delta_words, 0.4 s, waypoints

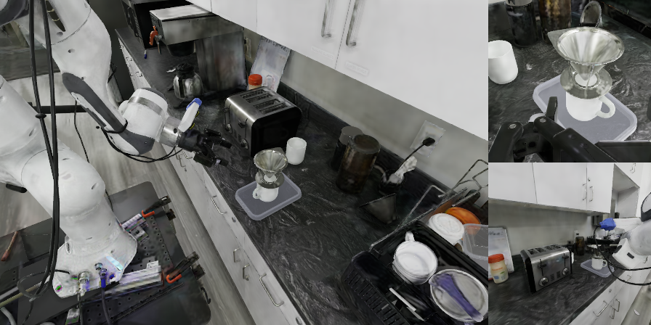R -53 530 635, 90 42 -7, -8 0 -100, 88. Camera 719, -1 66 75, 100 1 0

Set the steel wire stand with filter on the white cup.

done
